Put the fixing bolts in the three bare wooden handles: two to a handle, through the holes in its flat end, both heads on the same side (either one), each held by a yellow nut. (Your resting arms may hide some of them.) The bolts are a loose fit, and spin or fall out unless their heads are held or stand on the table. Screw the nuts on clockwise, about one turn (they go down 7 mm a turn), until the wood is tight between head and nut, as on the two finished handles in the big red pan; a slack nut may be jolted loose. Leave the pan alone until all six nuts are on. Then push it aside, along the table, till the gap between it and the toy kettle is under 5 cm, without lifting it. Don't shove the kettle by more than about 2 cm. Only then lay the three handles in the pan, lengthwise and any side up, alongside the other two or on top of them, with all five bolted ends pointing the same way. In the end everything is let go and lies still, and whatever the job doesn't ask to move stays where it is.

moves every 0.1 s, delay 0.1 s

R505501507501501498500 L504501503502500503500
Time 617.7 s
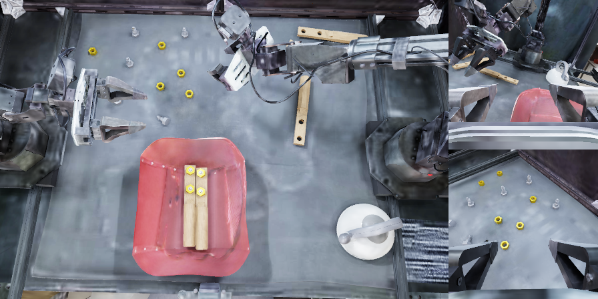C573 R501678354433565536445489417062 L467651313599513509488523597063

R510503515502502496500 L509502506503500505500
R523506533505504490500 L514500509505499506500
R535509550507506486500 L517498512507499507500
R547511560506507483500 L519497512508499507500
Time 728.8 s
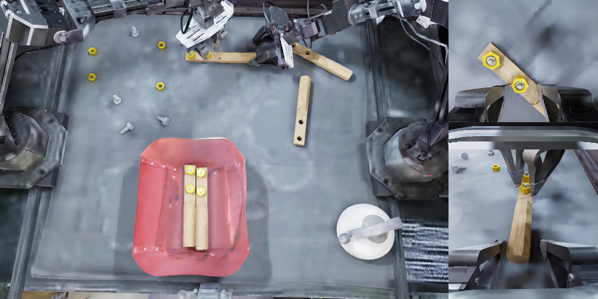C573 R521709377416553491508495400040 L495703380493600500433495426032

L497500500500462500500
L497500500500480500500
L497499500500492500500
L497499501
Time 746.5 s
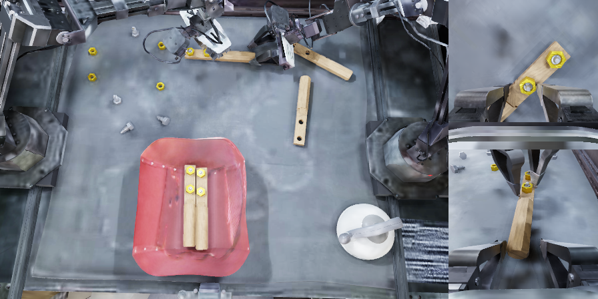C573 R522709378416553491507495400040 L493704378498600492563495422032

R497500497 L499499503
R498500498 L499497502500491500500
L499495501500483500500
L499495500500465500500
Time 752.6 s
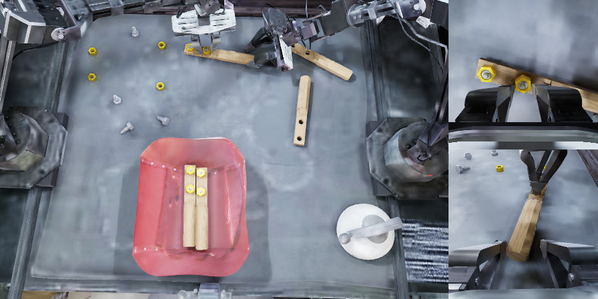C573 R521709376416553489510495401040 L496704382497600506400497496019

R504500506 L501509489499533502490
R504500506 L501508488499519502490
R503499506 L501508489498510502490
R503500505 L501509488498506502490
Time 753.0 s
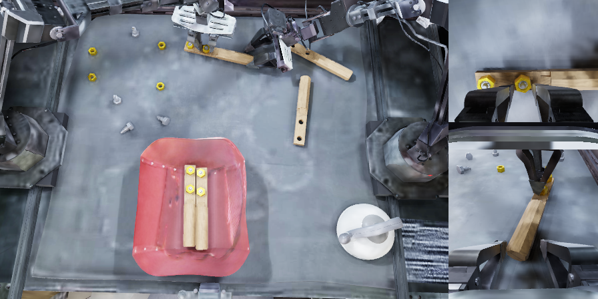C573 R520709376416553489510495401040 L496704382499600509404497527019

R503500504 L501509488498505502490
R502500503 L501508489498505502490
L501508488498505502490
L501508489498504502490
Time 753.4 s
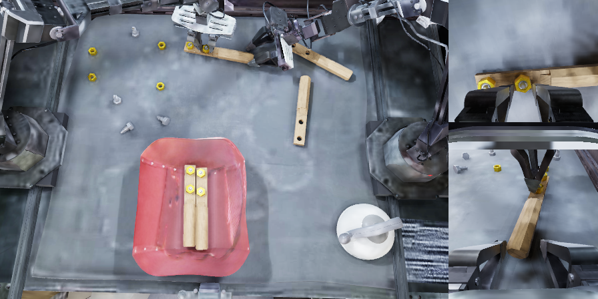C573 R521709377416553490509495400040 L496704382500600509404497529020

L501508489498503502490
L502507489498502502490
L501507490
L502507489498502502490
L502507490
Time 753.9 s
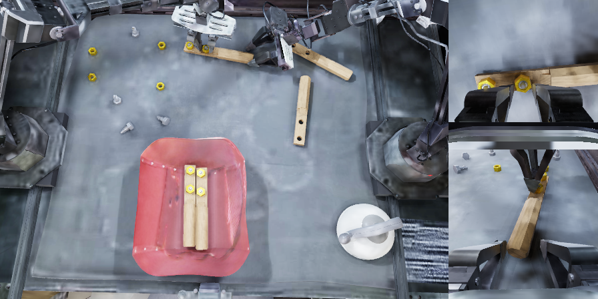C573 R521709377416553490509495400040 L496704382499600508405497530020

L502507490
L502507490
L502507490
L502507491
L502507491
L502507491
L502507491
R500500499500500500508 L502505493499501501490
R500499500499500501508 L501503495499499501490
R505495499500500500505 L500500498499498501490
R509491498 L500498500499497501490
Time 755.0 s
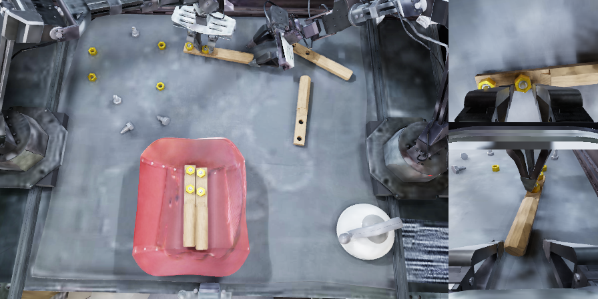C573 R522709378416553491508495400047 L495704382499600508405496530020

R520475497 L500498501500498501516
R528460496 L502497503501498500516
R536456492500506492500 L503497505501498499513
R541462486500512483500 L501497510502497498500
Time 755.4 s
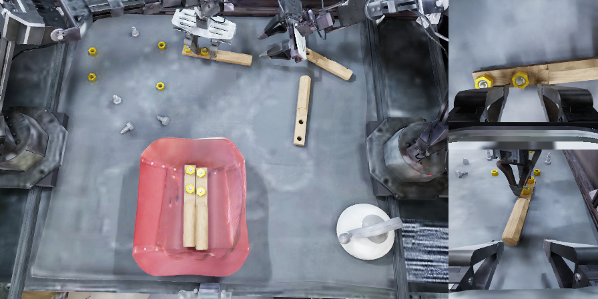C573 R533698379417555495502494400048 L495704378496600505405494531034

R550478484499518474500 L500489513502496498500
R558492484498521469500 L500480514502496498500
R563502484495522466500 L495463505499490499500
R565503484494522466500 L492447498497484498500
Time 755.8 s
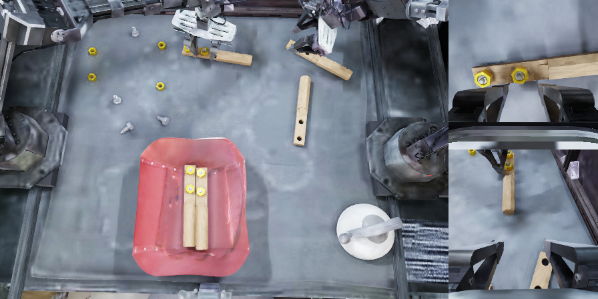C573 R551692377437577510474491404048 L494703377494600504405493531034

R560506485492519468500 L481452479492469497500
R555507486491516470500 L471467462487457497500
R534512489493508480500 L462483452482451495500
R516514494497502489500 L460489450481449493500
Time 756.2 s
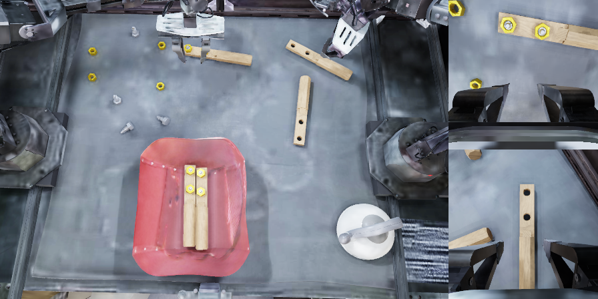C573 R573694371470595511445492417048 L486693364494599487400493497034

R502510497500499495500 L460491452482448490500
R498508496500498497500 L461493451483448488500
R496506495499497498500 L465495455485451486500
R496507493498497499500 L468498459487454486500
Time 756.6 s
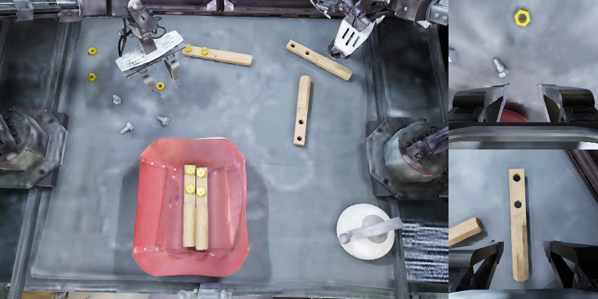C573 R576695372476596511443495418048 L470691344517593467417495445034

R495506493499497499500 L479506477492466490500
R495506493499497499500 L488513492496478495500
R496504495 L496512502498488498500
R498503497 L499506506499494499500
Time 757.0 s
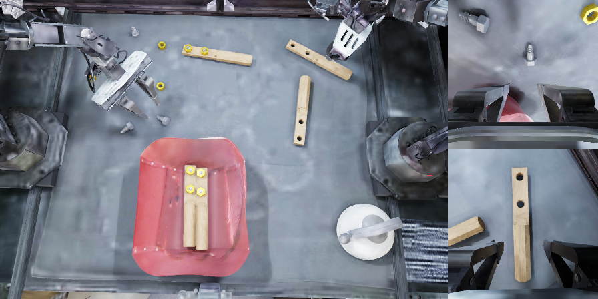C573 R576696371476597510444495417048 L461694333538587467439497421034

R499502498 L501502508499496500500
R499501498 L501502508500496501500
L501501508500496501500
L501502508500496501500
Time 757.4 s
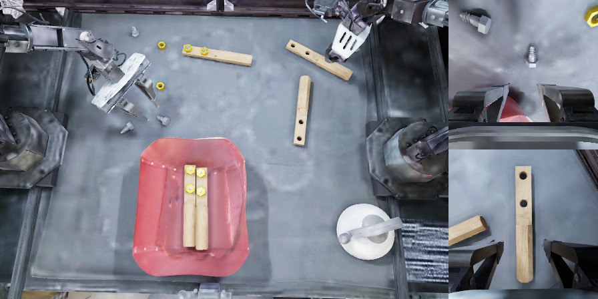C573 R575696370477597509445494417048 L461694333539586467440497420034

L501501507500497500500
L501501507
L501500506
L501500503
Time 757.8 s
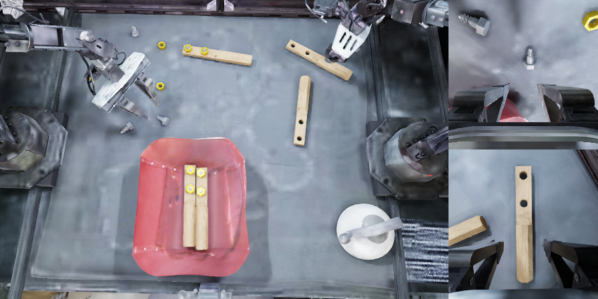C573 R575697370477597509445494417048 L461695334539586468442496419034

L501499502
hold
hold
hold
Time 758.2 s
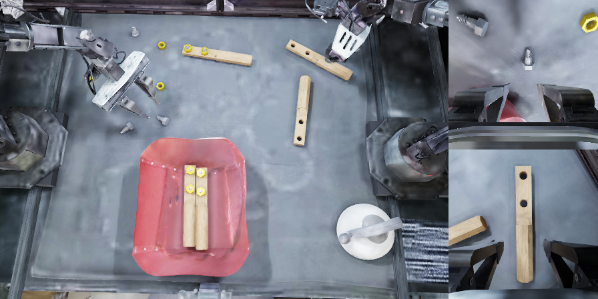C573 R575697370477597509445495417048 L461695335539586468442496418034

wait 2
L506507500
L511514499
L510528499
L506538497
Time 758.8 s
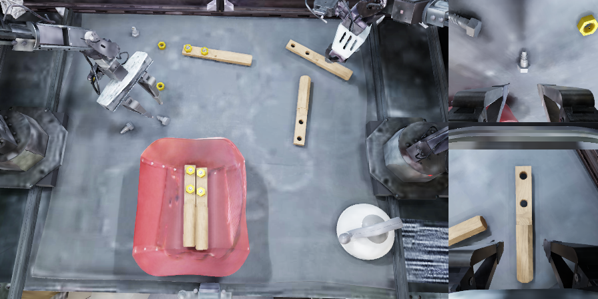C573 R575697370477597509445495417048 L463698336540586469444496417034

L502536496
L498530493
L496518493
L496509492
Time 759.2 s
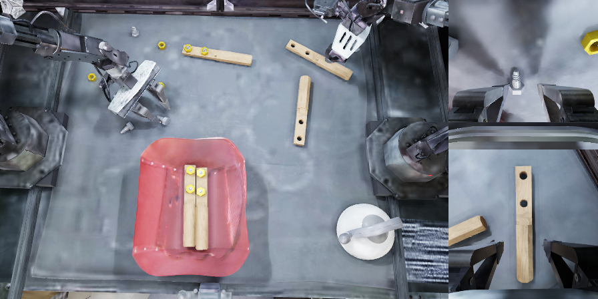C573 R575697370477597509445495417048 L465708337541586470444498417034

L495505492
L495504492
L495503492
L495503492
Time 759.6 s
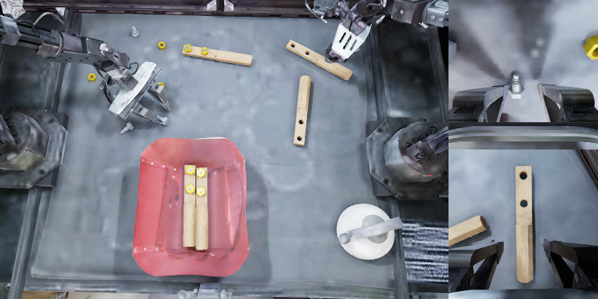C573 R575697370477597509445495417048 L465709337541586470444497417034

L496502494
L498501497
hold
hold
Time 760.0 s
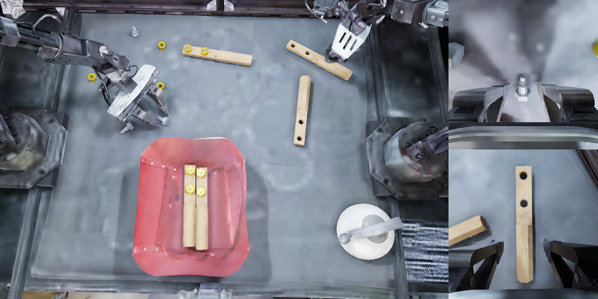C573 R575697370477597509445495417048 L464710335540586469443496418034

hold
L500500500500499500466
L500500500500499500466
L500500500500499500480
L501500500500499500492
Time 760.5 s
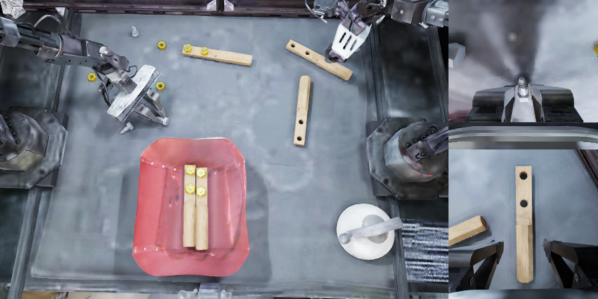C573 R575697370477597509445494417048 L464710335540586469443496418009

L500500500500500500492
L500499500500500500492
L500491500
L500482500
L502462502501503502492
